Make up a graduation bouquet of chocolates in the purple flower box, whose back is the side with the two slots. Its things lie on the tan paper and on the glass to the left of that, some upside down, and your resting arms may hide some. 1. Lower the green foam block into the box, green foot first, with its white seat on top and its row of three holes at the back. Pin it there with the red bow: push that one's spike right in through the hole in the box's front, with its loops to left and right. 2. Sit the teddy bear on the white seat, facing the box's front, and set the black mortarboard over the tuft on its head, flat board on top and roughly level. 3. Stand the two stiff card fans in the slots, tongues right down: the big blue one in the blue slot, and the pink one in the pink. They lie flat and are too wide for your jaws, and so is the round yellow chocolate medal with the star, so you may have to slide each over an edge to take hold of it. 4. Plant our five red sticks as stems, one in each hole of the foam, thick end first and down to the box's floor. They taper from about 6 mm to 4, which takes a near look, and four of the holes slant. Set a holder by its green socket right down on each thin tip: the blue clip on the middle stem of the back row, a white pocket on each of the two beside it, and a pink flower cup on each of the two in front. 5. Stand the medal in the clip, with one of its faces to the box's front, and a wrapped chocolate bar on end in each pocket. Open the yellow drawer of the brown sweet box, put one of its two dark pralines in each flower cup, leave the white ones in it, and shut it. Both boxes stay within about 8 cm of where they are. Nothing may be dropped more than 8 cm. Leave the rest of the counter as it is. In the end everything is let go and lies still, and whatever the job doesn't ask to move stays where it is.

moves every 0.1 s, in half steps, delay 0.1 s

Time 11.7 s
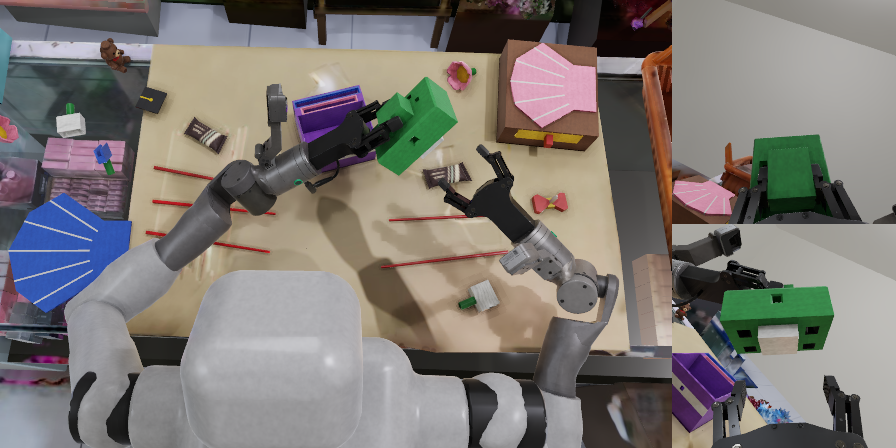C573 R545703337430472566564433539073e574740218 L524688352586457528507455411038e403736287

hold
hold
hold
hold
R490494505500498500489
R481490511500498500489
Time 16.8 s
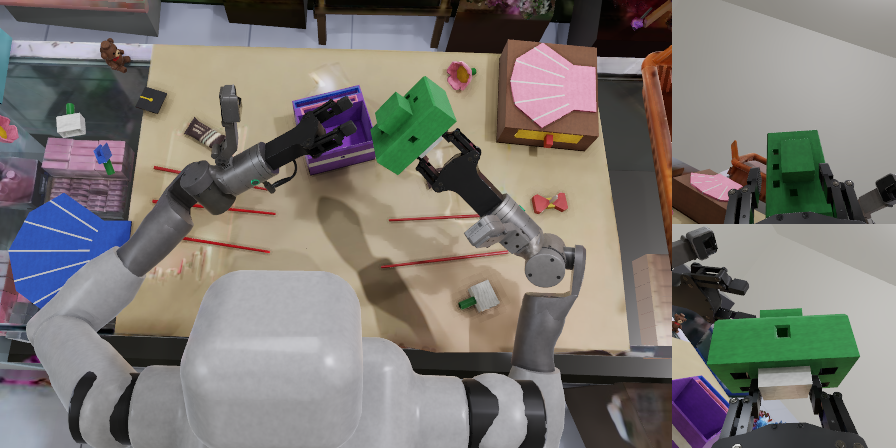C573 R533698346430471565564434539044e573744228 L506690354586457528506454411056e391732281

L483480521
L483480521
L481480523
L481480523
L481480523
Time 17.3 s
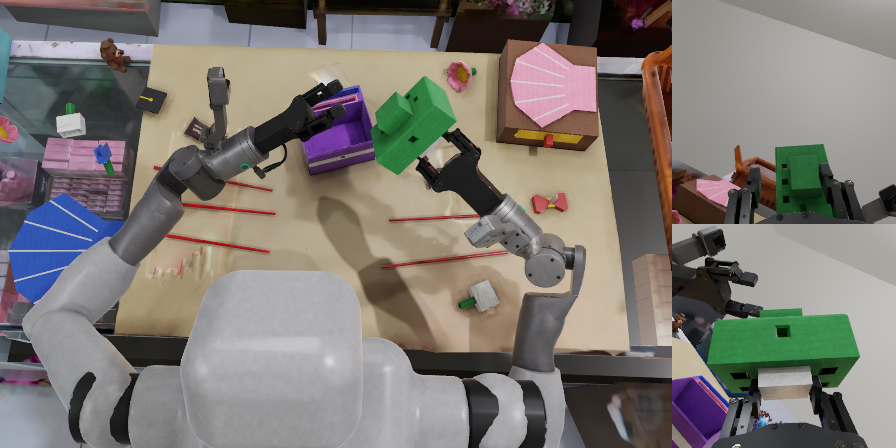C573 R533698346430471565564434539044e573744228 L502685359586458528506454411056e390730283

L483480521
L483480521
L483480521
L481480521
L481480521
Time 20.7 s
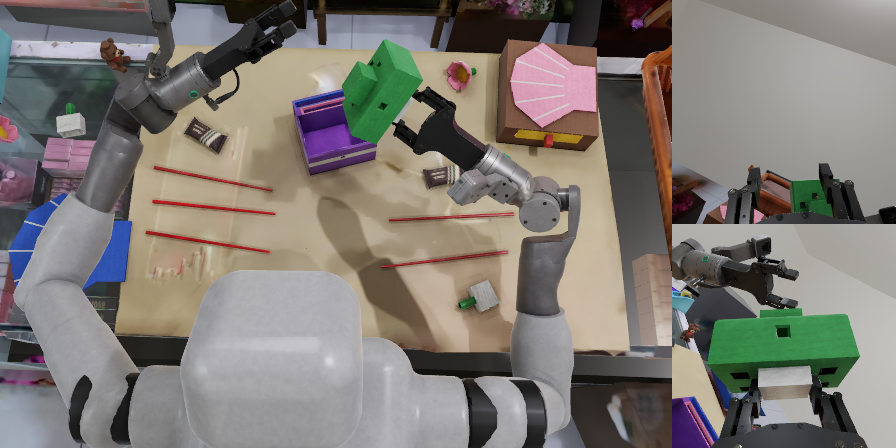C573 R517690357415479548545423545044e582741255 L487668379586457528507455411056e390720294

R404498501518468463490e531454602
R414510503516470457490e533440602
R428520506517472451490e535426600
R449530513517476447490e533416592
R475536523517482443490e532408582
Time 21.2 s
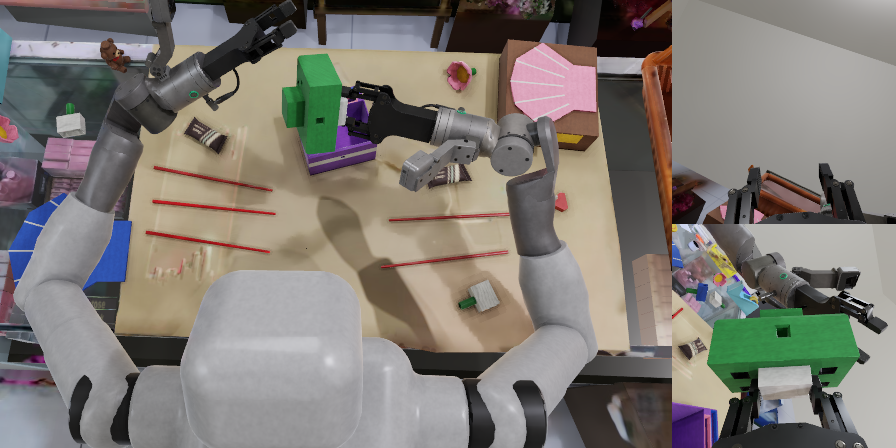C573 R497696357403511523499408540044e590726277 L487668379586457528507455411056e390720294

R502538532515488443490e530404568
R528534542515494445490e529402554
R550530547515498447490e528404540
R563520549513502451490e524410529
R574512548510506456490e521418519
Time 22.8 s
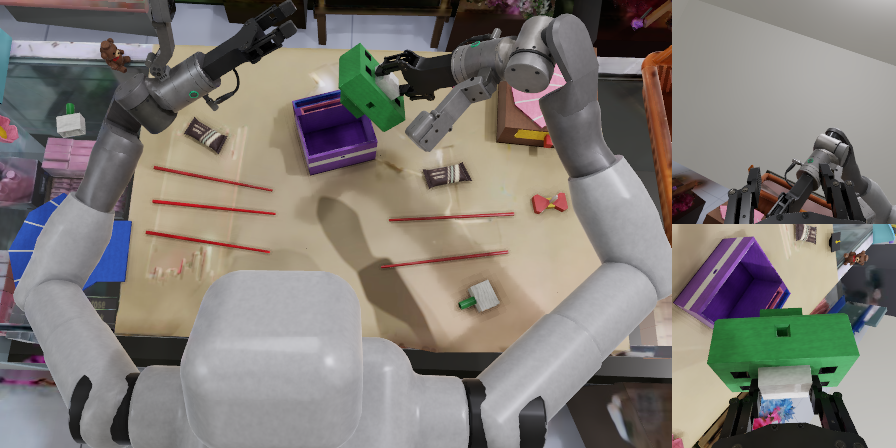C573 R520707375435570530436428529044e599689293 L487668379586457528507455411056e390720294

R449510489511484481490e483472525
R429512484518478469490e474458535
R423518480520474461490e466444540
R423520480524470455490e460430540
R437524483529470449490e456420536
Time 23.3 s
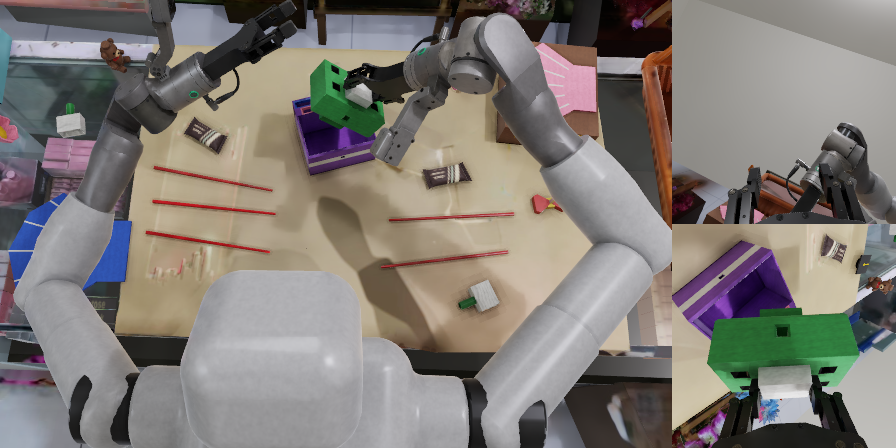C573 R503713372454583531413451503044e592677300 L487668379586457528507455411056e390720294

R455524484531470448490e454414528
R475522489531472448490e455412518
R494518498529476449490e457416510
R504512502524482455490e462426504
R510506503520486465490e470444500
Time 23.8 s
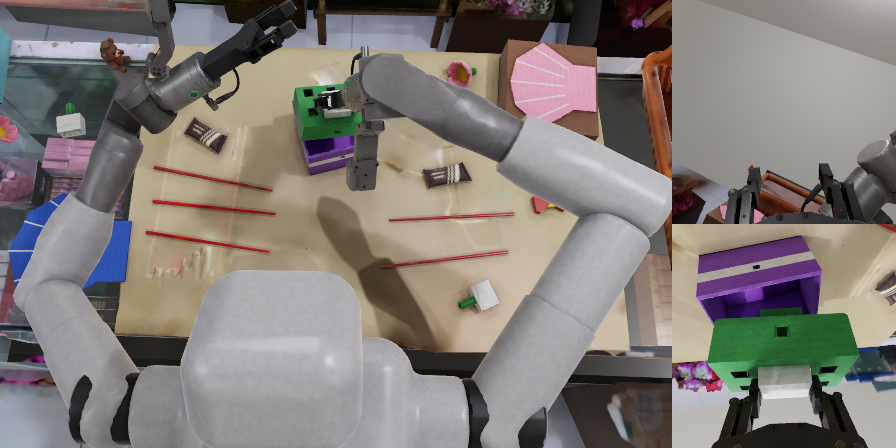C573 R500718371481588544403491478044e583662305 L487668379586457528507455411056e390720294

R508502502513492481490e484466497
R504500500504496492490e494486498
hold
hold
hold
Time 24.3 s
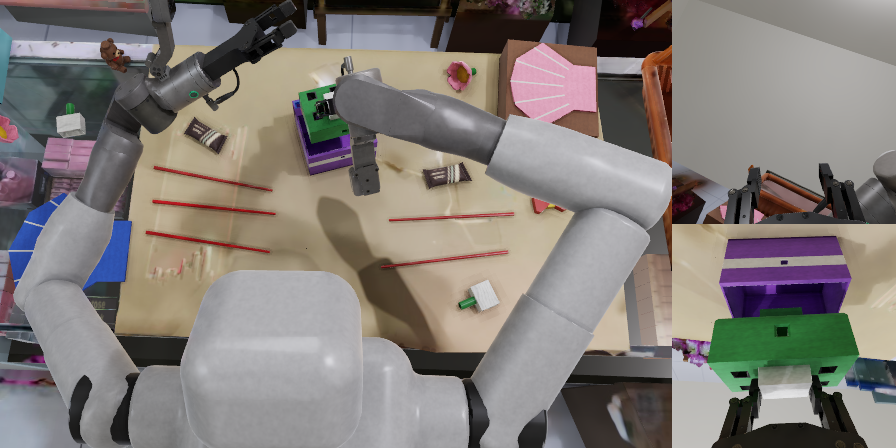C573 R501718371487587548403500474044e580656305 L487668379586457528507455411056e390720294

hold
R498514500e500506502
R494544496500502502490e500518506
R490556491e502522508
R495538488e502514504
R496512494
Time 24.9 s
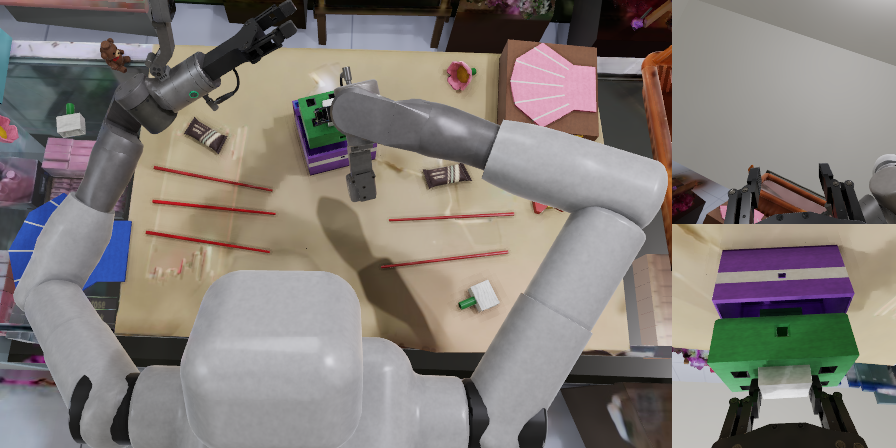C573 R500725370487586549403500475044e580658305 L487668379586457528507455411056e390720294

R498504498
R498504498
R498504498
R498504498
R498504498
R498504498
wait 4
R500502500
R500504500
R500506498
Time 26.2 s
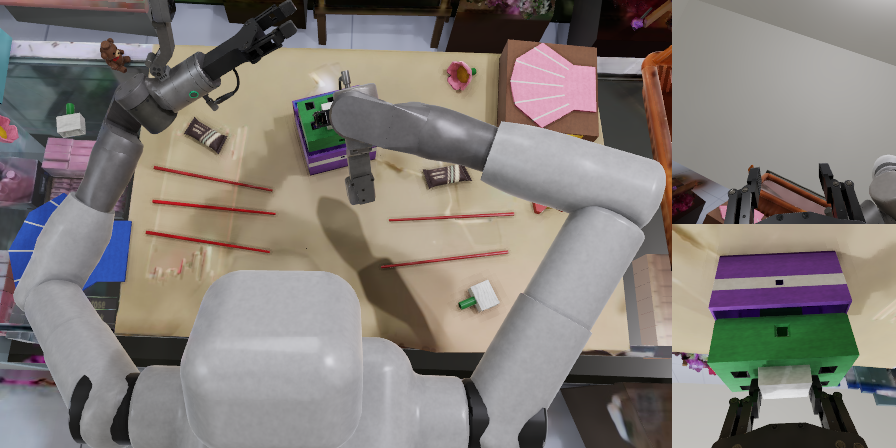C573 R500726370487586549403500475044e580658306 L487668379586457528507455411056e390720294

R500506498
R500506498e498486496
R502504500e498482494
R502500502
R502502502
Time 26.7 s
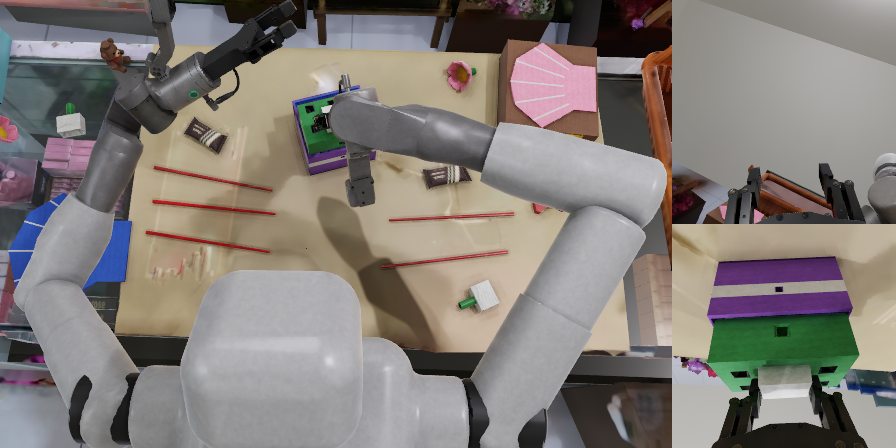C573 R500727370487587548403500475044e580657305 L487668379586457528507455411056e390720294

R500502500
R500504500
R500506500
R500506500
Re498488498
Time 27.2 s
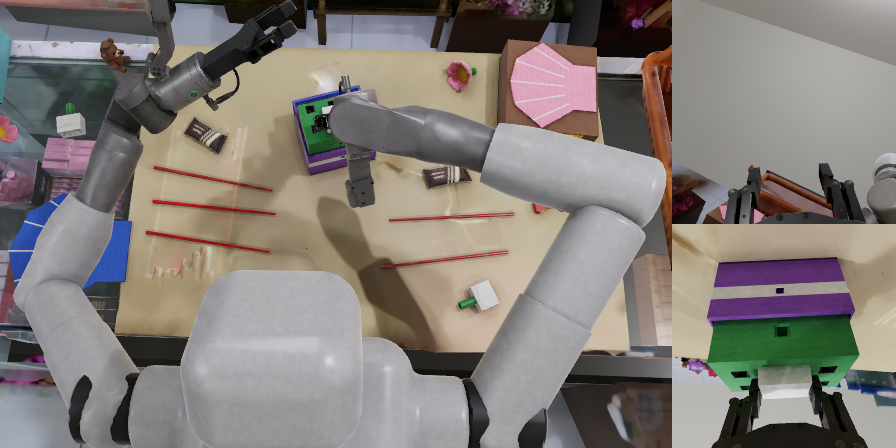C573 R500728370487586549403500475044e579657305 L487668379586457528507455411056e390720294

R500504500e498488496
R502502502
R500502502
R500502500
R500504500
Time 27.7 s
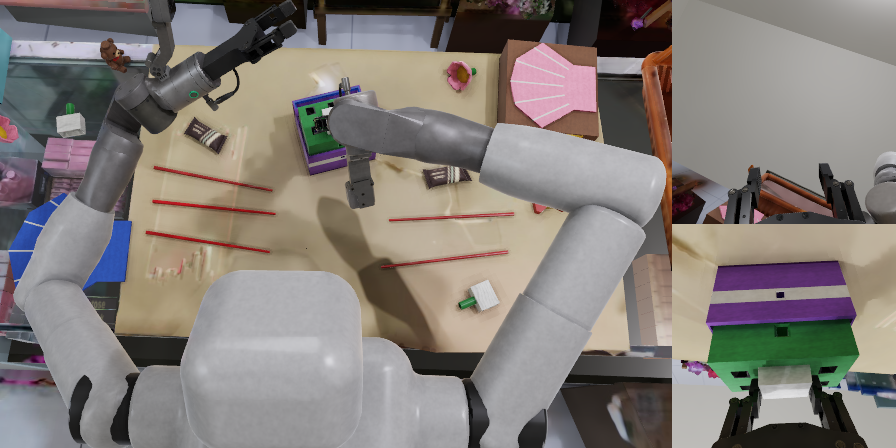C573 R500730370487586549403500475044e579656305 L487668379586457528507455411056e390720294

R500506500
R500504500
hold
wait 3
R500512500
R500524500
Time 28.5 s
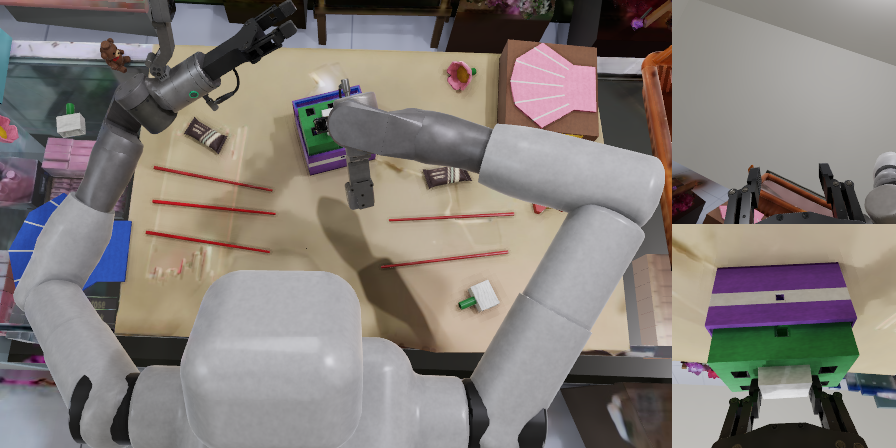C573 R499731370487586549403500475044e579657306 L487668379586457528507455411056e390720294

R502522498
R502522498
R500526500
R500522500
R500518498
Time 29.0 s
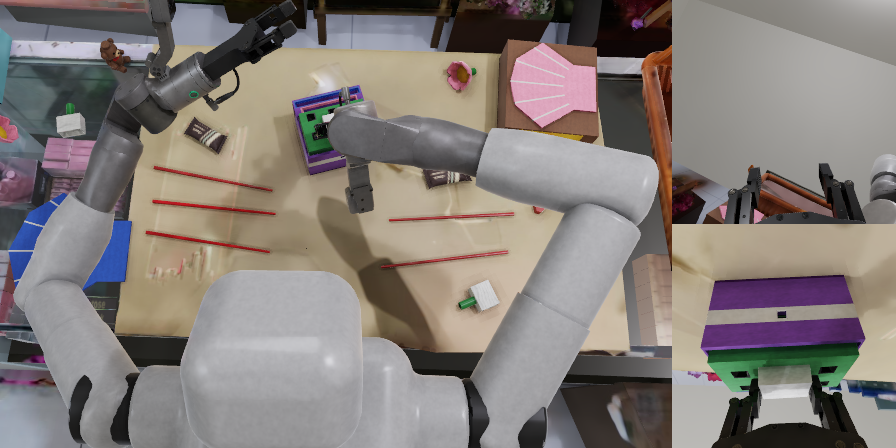C573 R500737370487587548403500475044e579659307 L487668379586457528507455411056e390720294

R500516500
R502512500500500500518
R500506500500498500518
R500502500500500500515
hold
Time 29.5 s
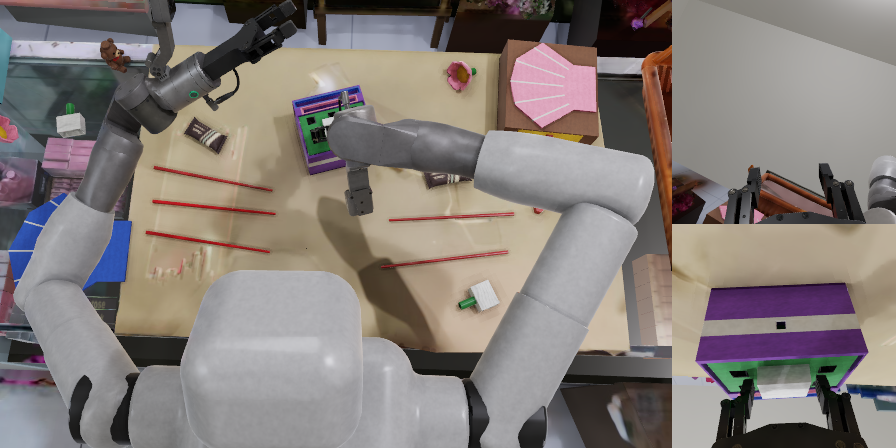C573 R499739370487586549403499474061e579660307 L487668379586457528507455411056e390720294

R504492494
R505484488
R515462485504500500500
R523450481508500502500
R549442487518500505510
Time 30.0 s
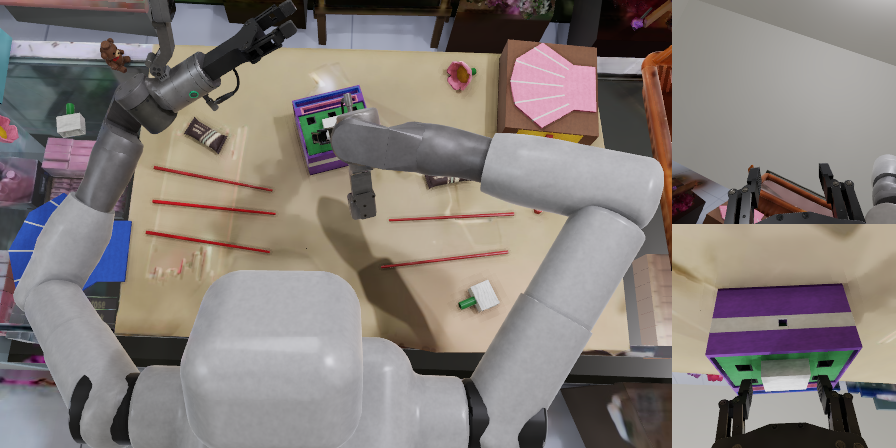C573 R502733367486585550403499475061e583659304 L487668379586457528507455411056e390720294

R569440492528500507510
R548464495518500505507
R516490495
hold
hold
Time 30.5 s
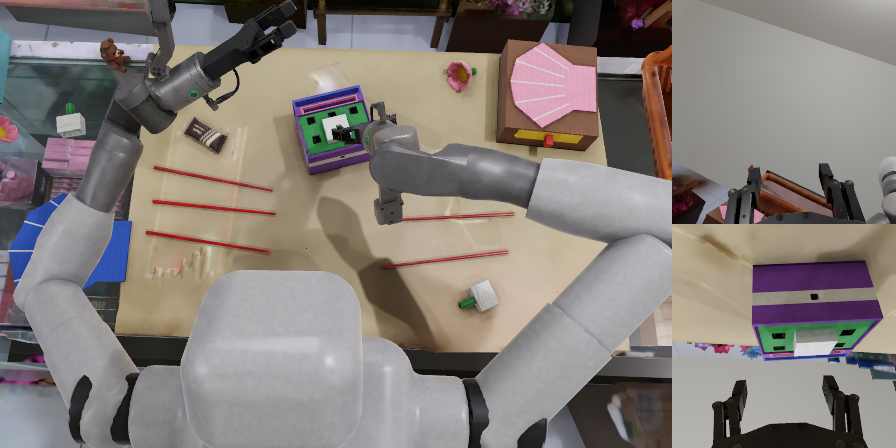C573 R510726366484578560403499474071e594659295 L487668379586457528507455411056e390720294

hold
R502498500500500502500e506504496
R506498502500498508500e519516489
R512498507499498514500e533532478
R526500509499498518500e548546467
R544500508499498522500e559558451
R566504508499500522500e566564431
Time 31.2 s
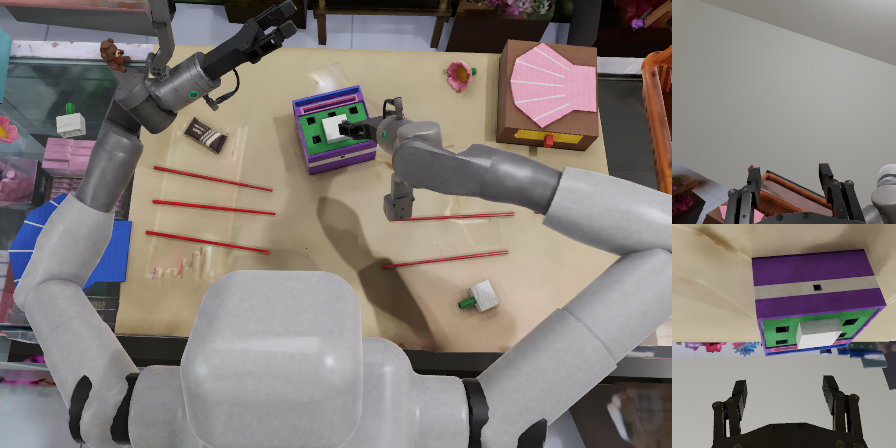C573 R514725368472575560405488471071e602666288 L487668379586457528507455411056e390720294

R590508505499504520500e565564415
R616514498499506516500e561560399
R641522488499508510500e554550381
R660530471498512504500e543534370
R671534451494514496500e531516365
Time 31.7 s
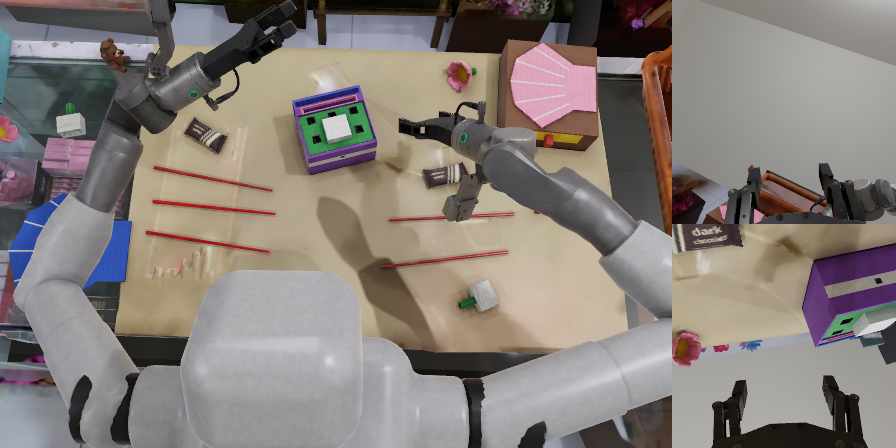C573 R544728366466571562406478474071e615677263 L487668379586457528507455411056e390720294

R678536433491514487500e517498367
R672532421489514483500e505484372
R663526411487514481500e494472382
R647520406485514479500e485458397
R627516407481512479500e480452417
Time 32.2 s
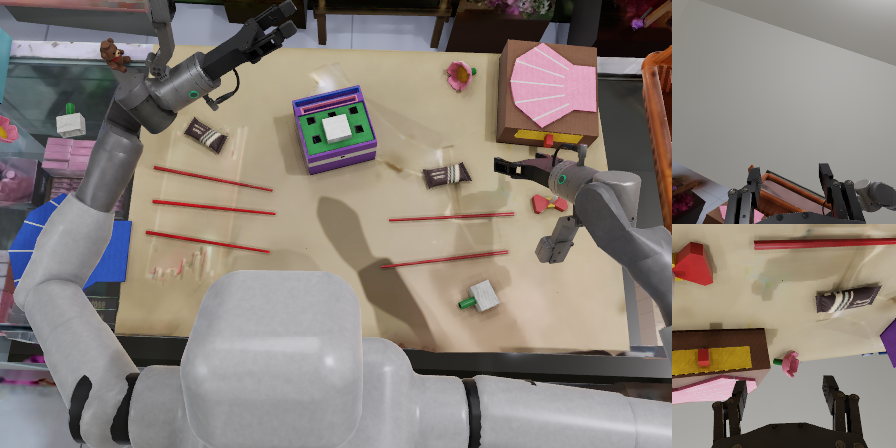C573 R585734347484580558401490486071e617675235 L487668379586457528507455411056e390720294

R601508417483510481500e479458437
R573502438487508485500e482466455
R542500460492504492500e487478473
R517500483e495490488
R504502494
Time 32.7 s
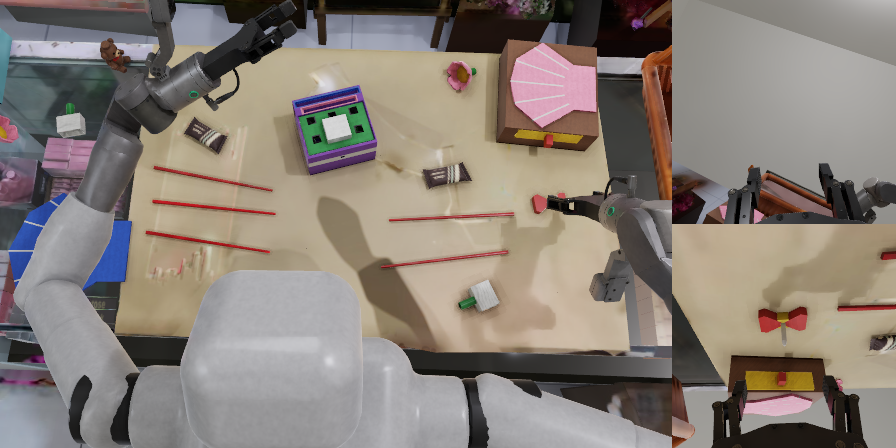C573 R601735334495586551400500492071e614668223 L487668379586457528507455411056e390720294

hold
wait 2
R498514498
R498524498
R498530498
R498532498
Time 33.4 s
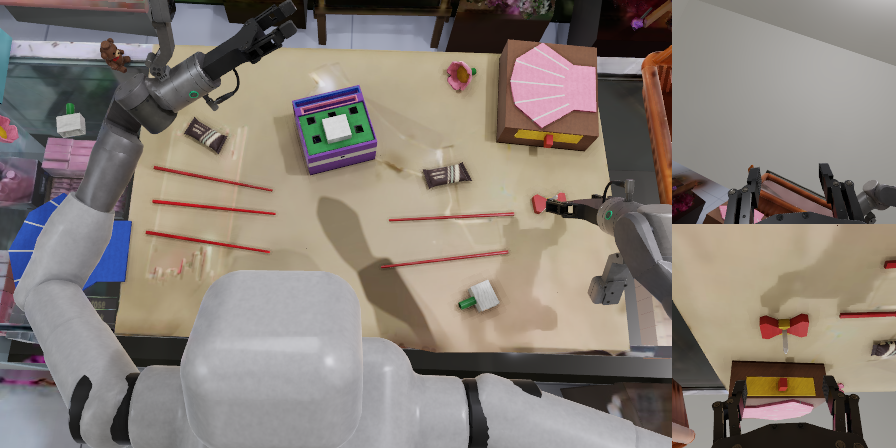C573 R601739333495586551400500492071e613667223 L487668379586457528507455411056e390720294

R496532498
R496532498
R496524498
R498524504
R499526510
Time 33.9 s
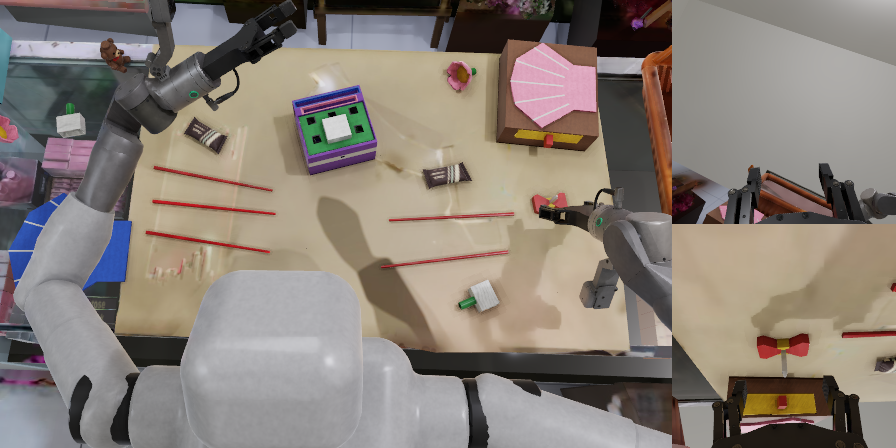C573 R600745333495586550400499492071e614668224 L487668379586457528507455411056e390720294

R499530512
R501530512
R501530512
R502518508
R502518508
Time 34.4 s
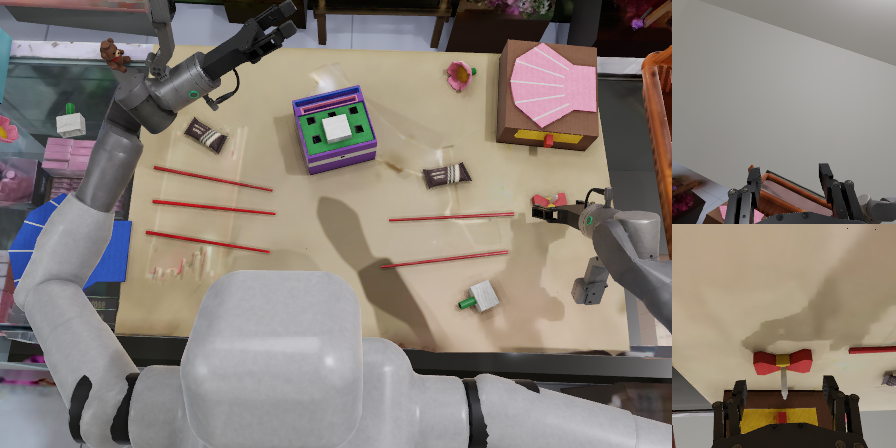C573 R600752336495586550400499491071e615669229 L487668379586457528507455411056e390720294

R501522514
R501528516
R501522512
R501520510
R501520512
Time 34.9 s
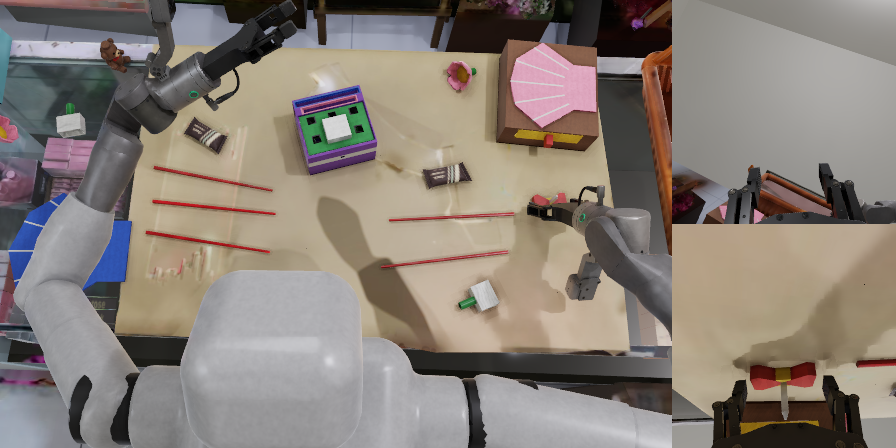C573 R599757339495586550400499492071e616671232 L487668379586457528507455411056e390720294

R502512508500500500492
R502502502500500500492
R502500500500500500478
R502500500500500500482
R500500500500500500488
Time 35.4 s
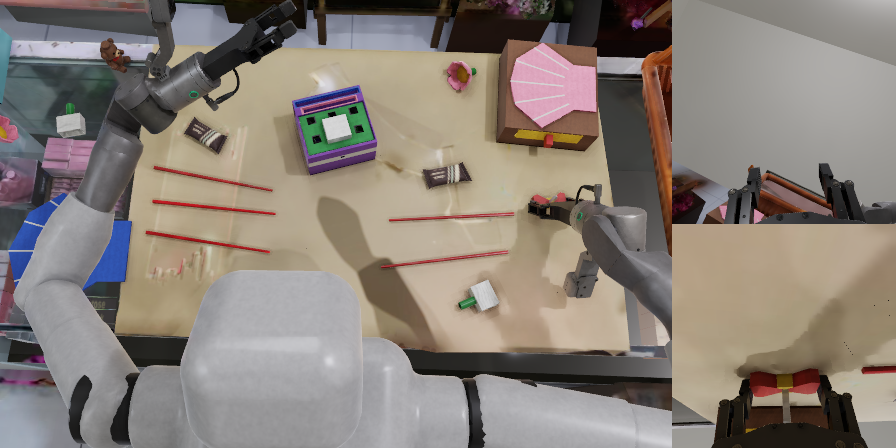C573 R600758340495586550400500491060e617672233 L487668379586457528507455411056e390720294

R502500500500500500488
R502500500500500500488
R500482498
R500462498
R471440480493510510490
R444430461487520517490
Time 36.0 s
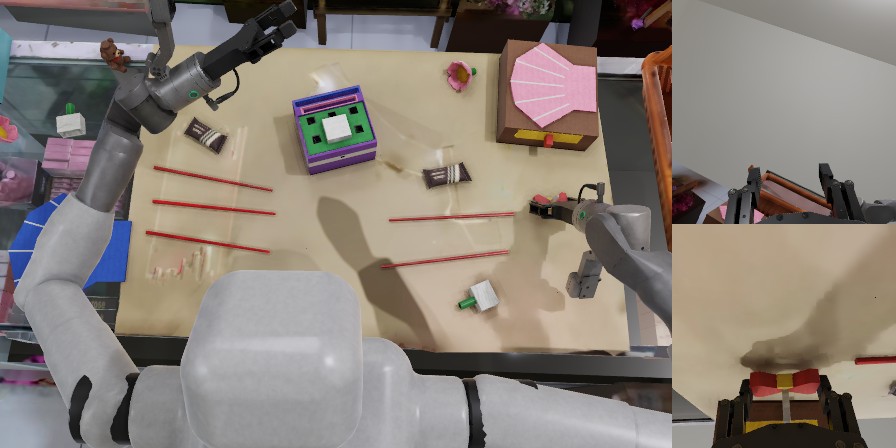C573 R597753337494588547400496495060e616671231 L487668379586457528507455411056e390720294

R430424452485522519490
R429426450485522519490
R429426448485522519490
R429428446485522519490
R461456472493512510490
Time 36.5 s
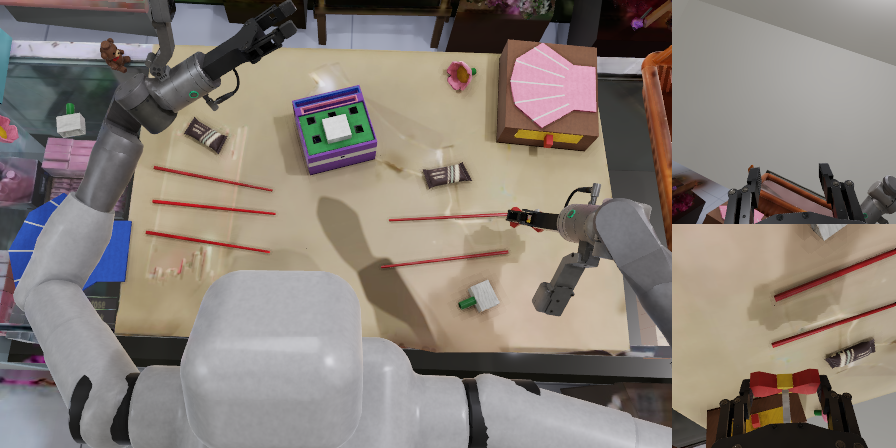C573 R578735323484592535405477518060e615669226 L487668379586457528507455411056e390720294

R492486494
hold
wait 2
R496498506500502504490e502502506
R481498517499506510490e505504516
R462498534499512518490e510508533
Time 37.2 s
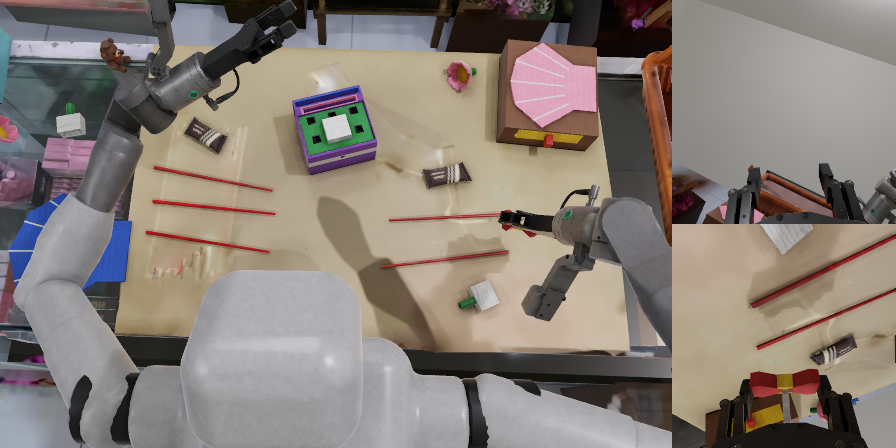C573 R575733323482592535406473521060e615669228 L487668379586457528507455411056e390720294

R445500547499516528490e514516547
R431502556496522538490e515524557
R418502564494528546490e513534565
R412504565487532549490e510544573
R408506565479538555490e506554574
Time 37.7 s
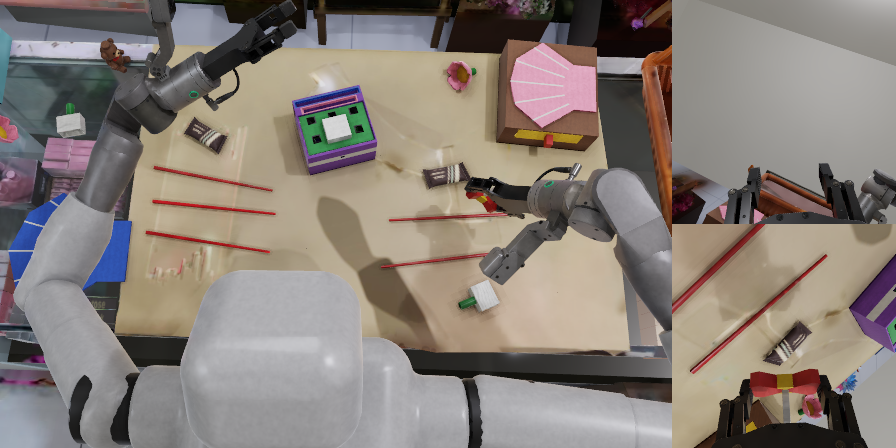C573 R556733337459583538428445542060e617676241 L487668379586457528507455411056e390720294

R411508561473542559490e500564572
R417512558465544558490e494576566
R419528546453548562490e487590557
R426538532447546561490e479594547
R437538523445542557490e474590533
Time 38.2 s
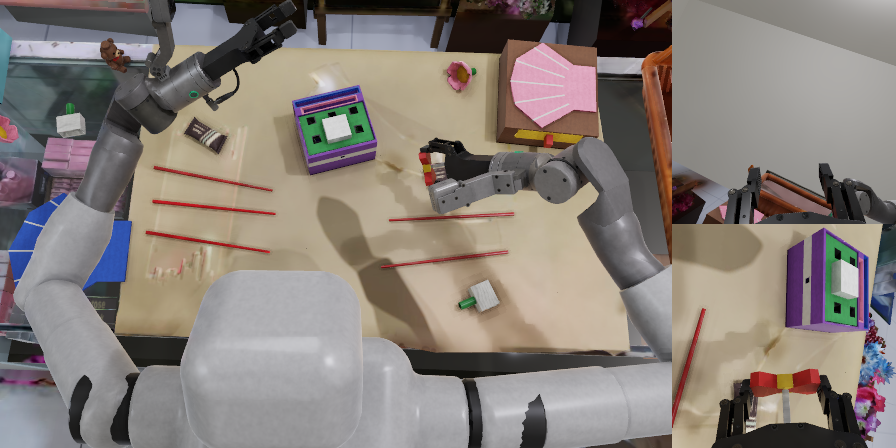C573 R535736351434566535486443581060e616693255 L487668379586457528507455411056e390720294

R445540513443538551490e471586522
R452540505443532547490e469578514
R460536498448528541490e470570506
R468530494456522534490e474558501
R476522493467514526490e478542499
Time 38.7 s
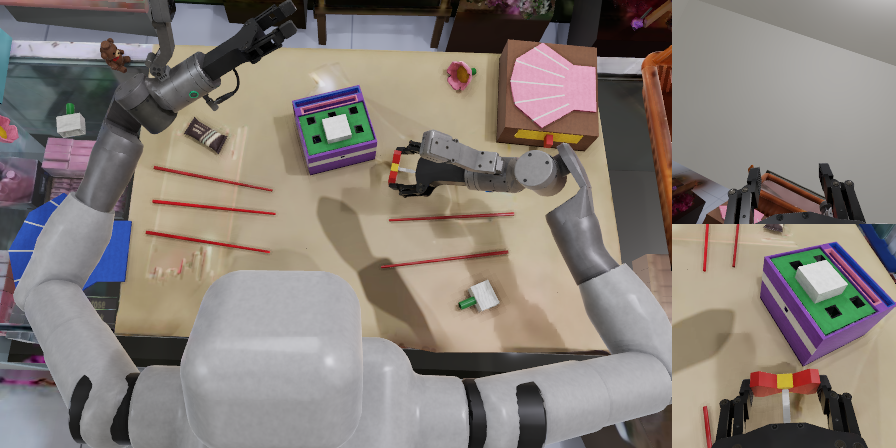C573 R524744352419552528526489596060e610711260 L487668379586457528507455411056e390720294

R486514495479508515490e486526499
R496506500492504506490e494510500
hold
hold
hold
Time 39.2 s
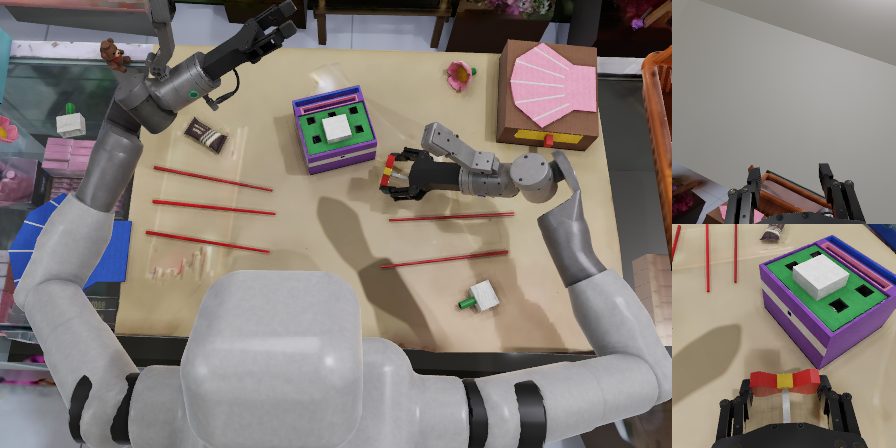C573 R523746351417549526530499595060e607715259 L487668379586457528507455411056e390720294

hold
R500510500
R498522500
R498522500
R498524500
R500528500
R498528498
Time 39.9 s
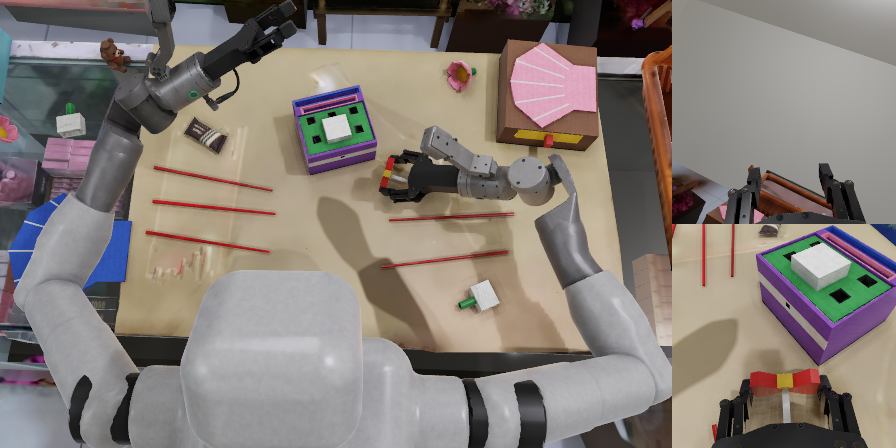C573 R523751352417549527530499595060e606717259 L487668379586457528507455411056e390720294

R498522498
R498512500500500500514
R498506500500500500513
R498502500500500500510
hold
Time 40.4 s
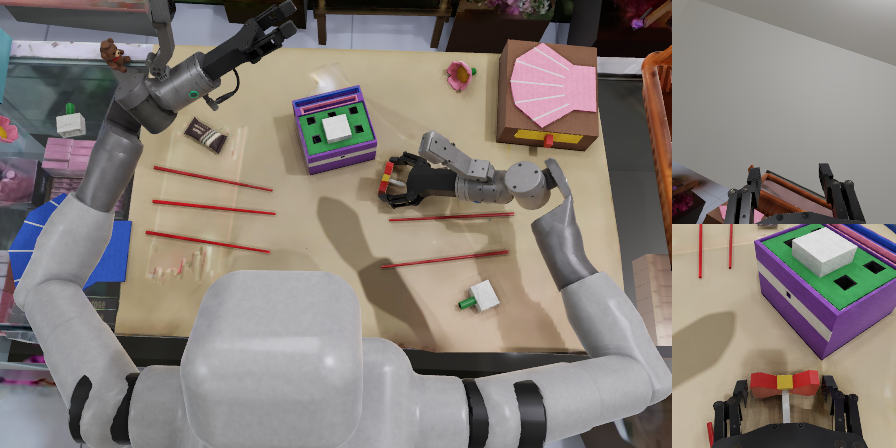C573 R522754352417549527530499595071e606717259 L487668379586457528507455411056e390720294

R508496496
R518490493
R528476501498498496500
R533466512497498490500
R527450548495500480500
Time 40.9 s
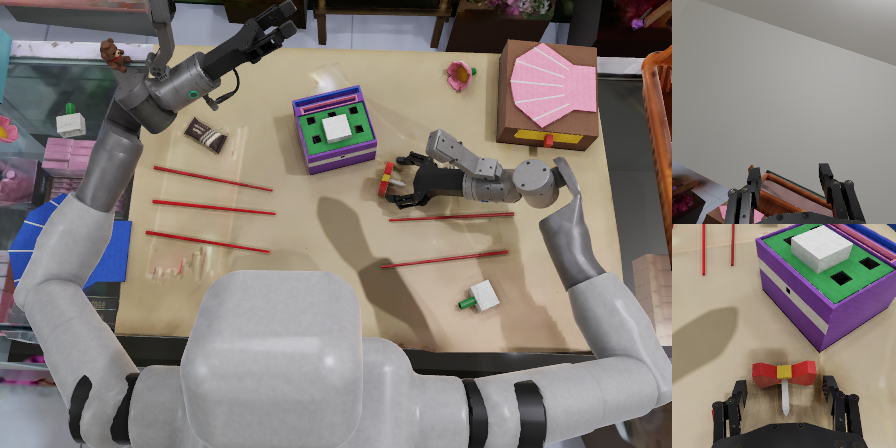C573 R527751352418552525529500596071e606714262 L487668379586457528507455411056e390720294

R518442573494500472500
R507428589496500470500
R507426591496500470500
R501450556497498484500
R497474522e499472526
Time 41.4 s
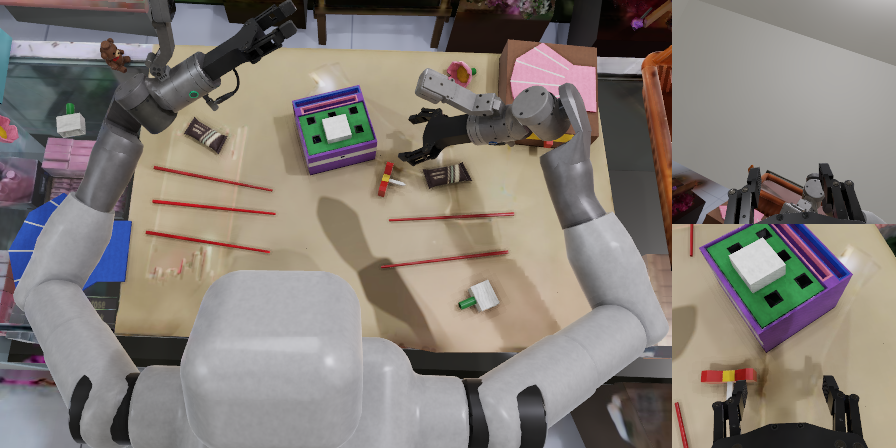C573 R531738369433571521529500596071e603709279 L487668379586457528507455411056e390720294

Re506484500
R504498502
hold
hold
hold
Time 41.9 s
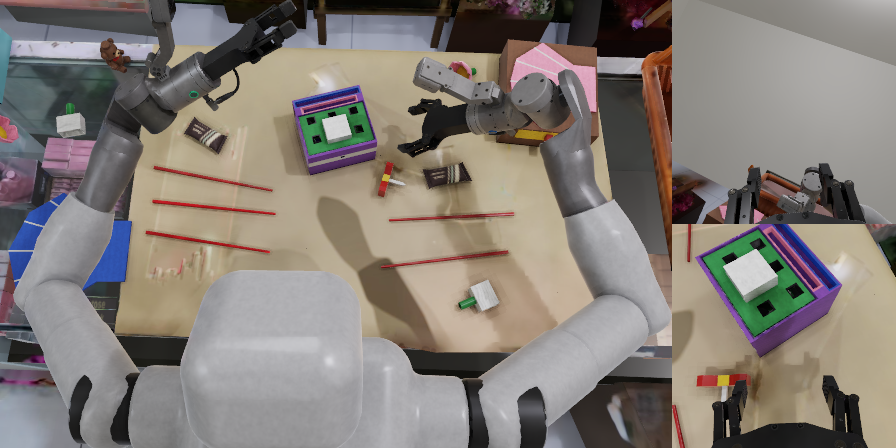C573 R531738369433571521529500596071e603706282 L487668379586457528507455411056e389718294

L502504494504500506500e492490502
L505518478513502525500e470466498
L500538460524504547500e444434491
L481564451531504564500e425410476
L448588453530500574500e418396456
L414604461524496575500e419394436
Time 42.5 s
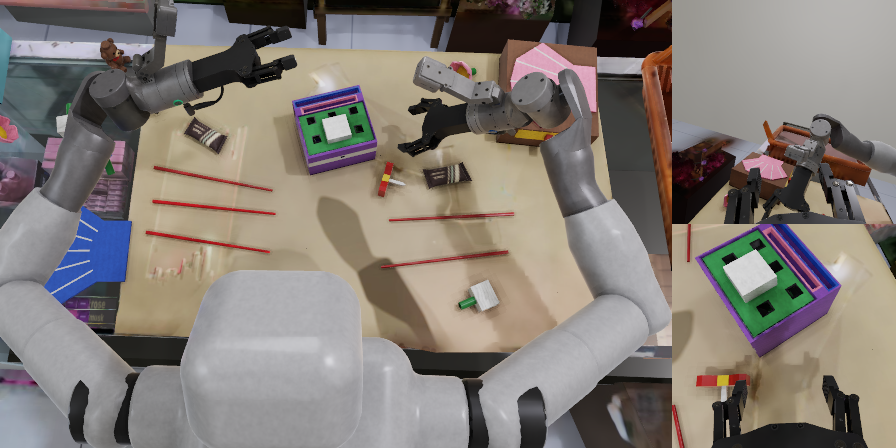C573 R531738369433571521529500596071e603706282 L483681370597493522520479404056e378705288

L386602468516492571500e430404420
L375588471509490559500e446422415
L389564476504490542500e462446424
L427540482501492526500e479470449
L470514490499496510500e491488477
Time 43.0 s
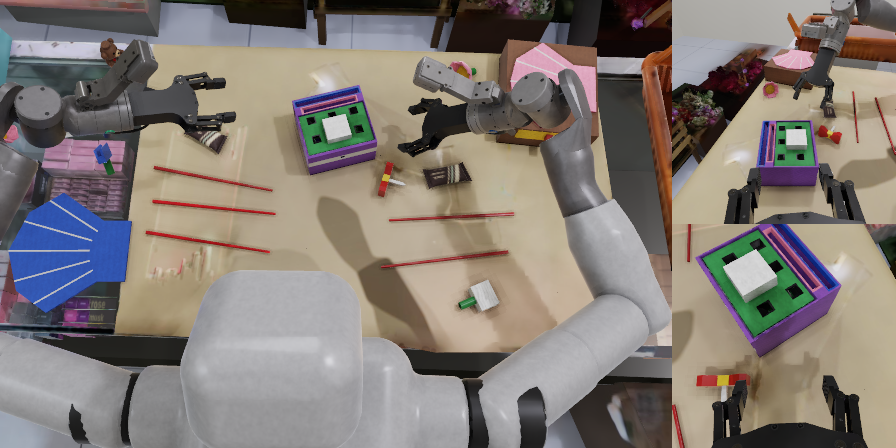C573 R531738369433571521529500596071e603706282 L457701364589535530532498405056e365688273

L496502496
hold
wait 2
R494500500e500500500
R478494497500496502500e498496508
R454488492500492502500e493490518
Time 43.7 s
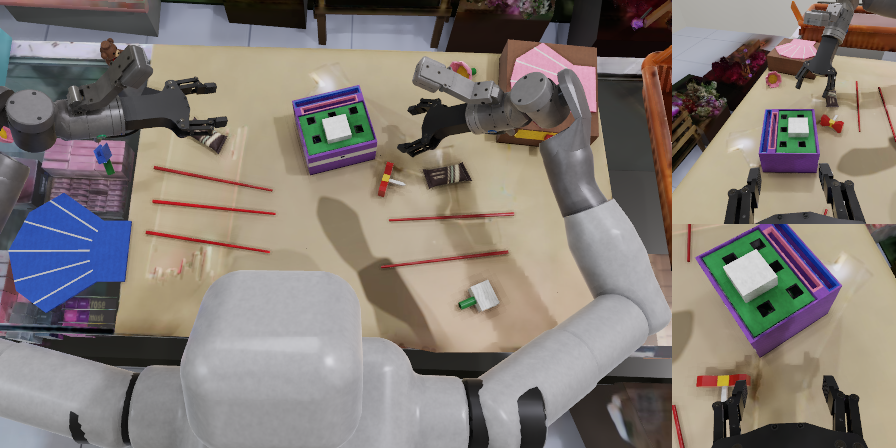C573 R529738369432571520528501596071e602705283 L456702363589535530532498405056e364686271

R433482488500488502500e486484529
R415476481498484502500e482476539
R403474475496480502500e477466547
R398474466494476498500e473456553
R400478459494476494500e469446554
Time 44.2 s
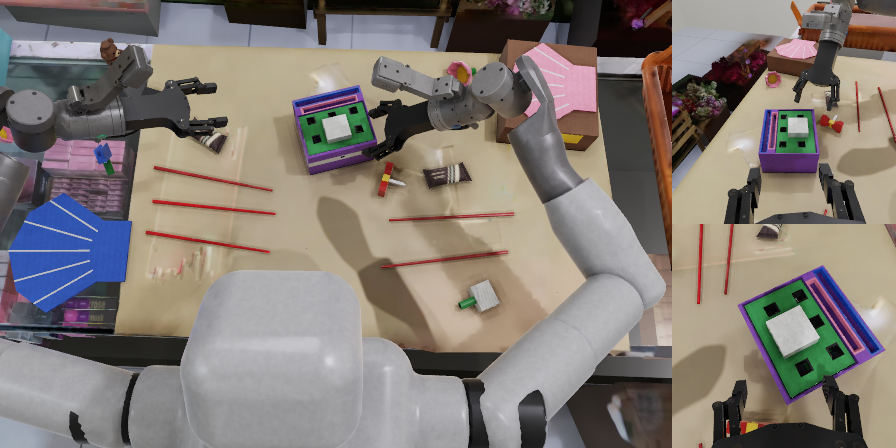C573 R508733363429570506513505599071e597698292 L456702363589535530532498405056e364686271

R406482455495478490500e467436552
R419490448495478484500e463426550
R433496446495480478500e459414546
R453506449495484474500e458404540
R476514457496488468500e456398530
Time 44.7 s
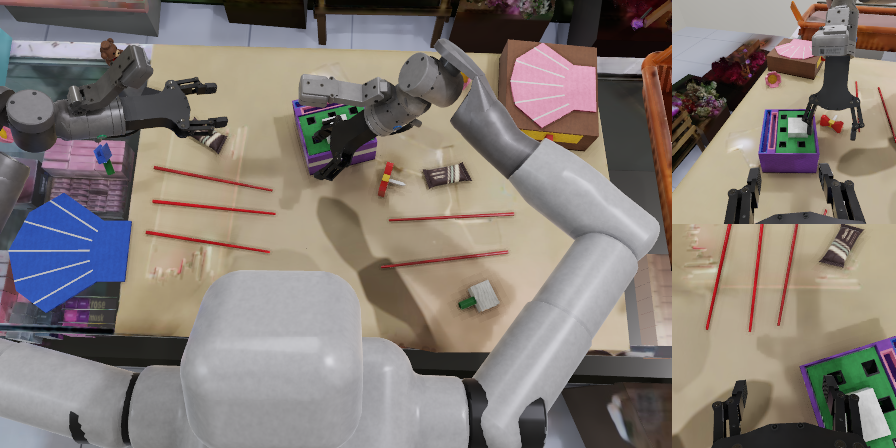C573 R488731350440579489497511599071e588680303 L456702363589535530532498405056e364686271

R502520468496494464500e453394520
R521518479498500460500e453392510
R544518494502506458500e454392498
R562512505504510460500e457394486
R577504516506514460500e459400478
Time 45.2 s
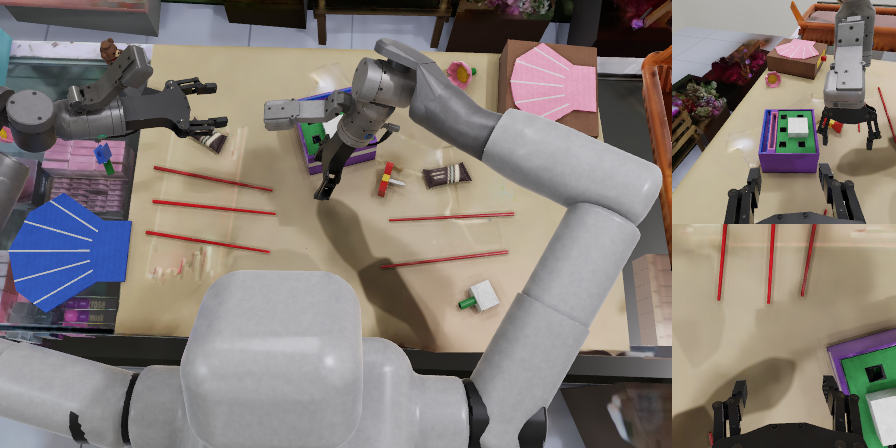C573 R494736344468594487503515599071e577655305 L456702363589535530532498405056e364686271

R585496523508518462500e459408472
R587486527510520466500e464418466
R587480529510522470500e468428464
R579476526509520474500e472440466
R567476522509516478500e478454471
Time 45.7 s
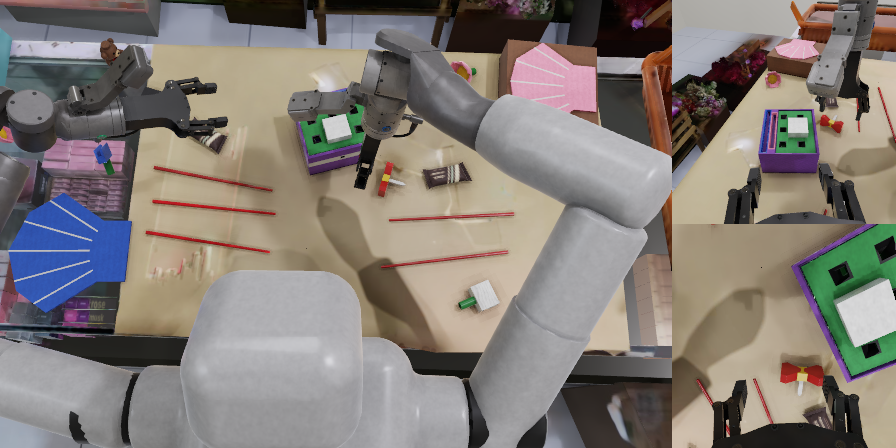C573 R515733350493600496523505597071e569636299 L456702363589535530532498405056e364686271

R549480517507514486500e483466477
R530488508504508492500e491480485
R514496503e496492494
hold
hold
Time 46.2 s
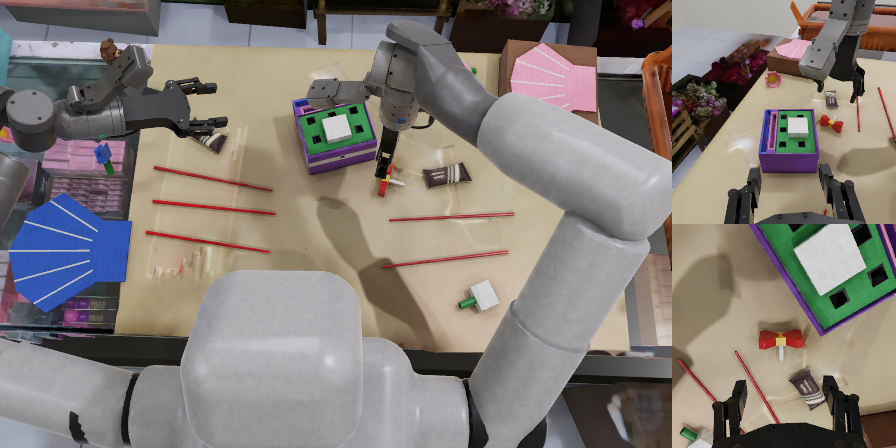C573 R522730352500600500529500596071e566631295 L456702363589535530532498405056e364686271

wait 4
R500512500
R498524500
R496532498e521532521
R496534496e525536521
R494534496
